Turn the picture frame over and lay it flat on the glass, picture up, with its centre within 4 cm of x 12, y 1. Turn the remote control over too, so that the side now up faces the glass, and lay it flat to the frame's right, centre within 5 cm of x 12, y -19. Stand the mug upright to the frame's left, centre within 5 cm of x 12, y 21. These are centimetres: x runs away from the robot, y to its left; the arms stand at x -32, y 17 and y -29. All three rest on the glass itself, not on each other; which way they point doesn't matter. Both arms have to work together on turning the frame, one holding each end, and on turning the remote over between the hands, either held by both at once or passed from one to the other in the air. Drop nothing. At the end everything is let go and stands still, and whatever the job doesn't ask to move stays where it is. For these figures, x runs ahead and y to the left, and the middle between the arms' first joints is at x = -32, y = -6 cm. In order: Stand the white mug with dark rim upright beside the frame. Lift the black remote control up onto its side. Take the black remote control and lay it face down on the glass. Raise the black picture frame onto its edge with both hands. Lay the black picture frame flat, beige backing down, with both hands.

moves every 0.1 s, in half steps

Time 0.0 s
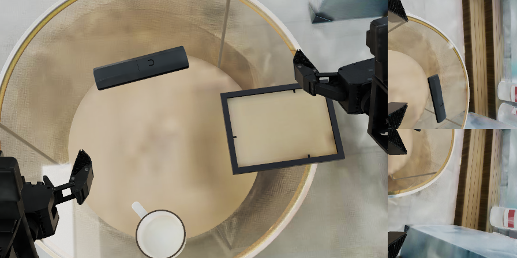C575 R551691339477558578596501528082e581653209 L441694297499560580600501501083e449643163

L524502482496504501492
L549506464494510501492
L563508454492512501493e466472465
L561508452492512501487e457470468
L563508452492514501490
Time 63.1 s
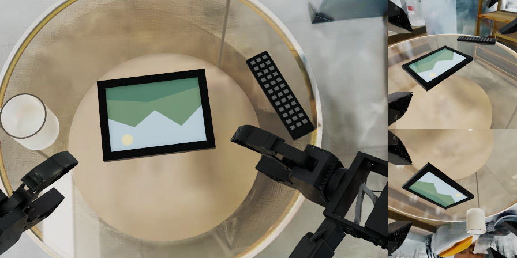C575 R516697295430557544452418530060e629620237 L452698286555558560461582458060e385601194

L499498504
hold
hold
hold
hold
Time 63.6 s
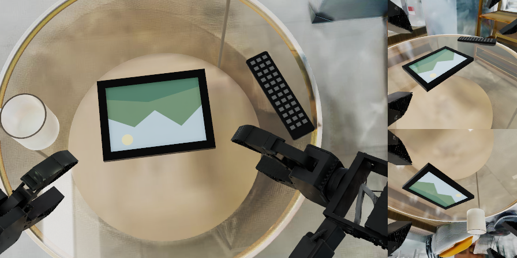C575 R516697295431557544452418530060e629620237 L452698286555557561461582458060e385601194

hold
hold
hold
hold
hold
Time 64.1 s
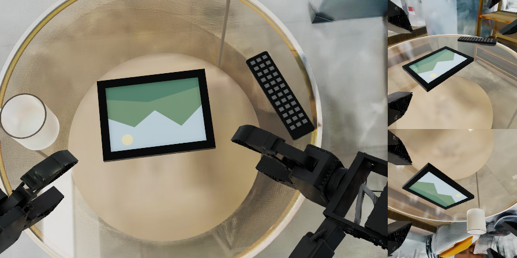C575 R516697295431557544452418530060e629620237 L452698286555557561461582458060e385601194

done
